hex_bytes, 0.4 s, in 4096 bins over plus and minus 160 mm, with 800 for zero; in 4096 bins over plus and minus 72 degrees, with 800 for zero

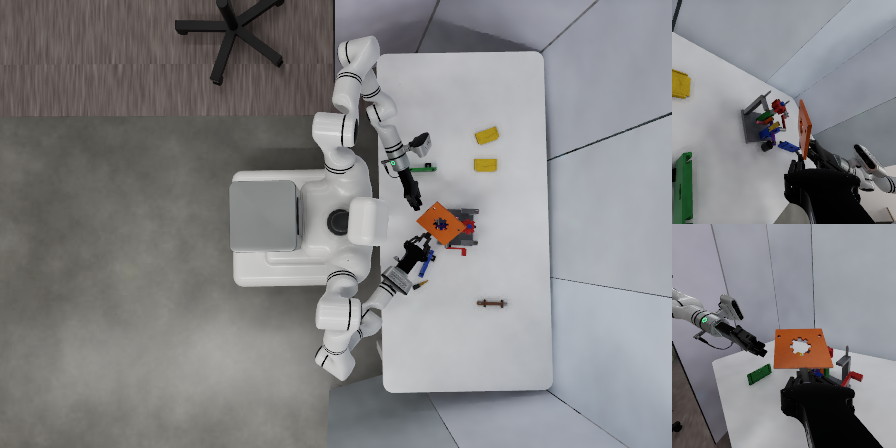R 293 1876 9, 61 21 77, 77 8 -63, 16. L 263 1834 116, 40 40 -82, -35 -77 -54, 19. Camera 2007, 0 100 3, 100 0 0

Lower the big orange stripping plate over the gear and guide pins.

800800800800800800FFF9127FE8FF7F97F4805AE9
